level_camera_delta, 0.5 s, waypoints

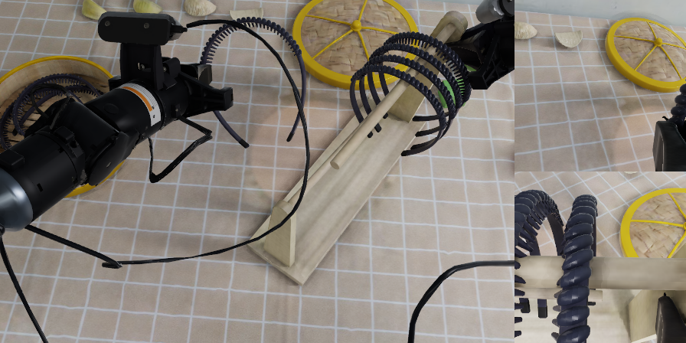R 250 559 512, -61 62 49, 61 -2 79, 11. L -68 536 447, 40 51 77, 92 -24 -32, 5. Camera 753, 0 86 50, 100 0 0

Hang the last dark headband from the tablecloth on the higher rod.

R500500500500500500495 L530459416562540509495
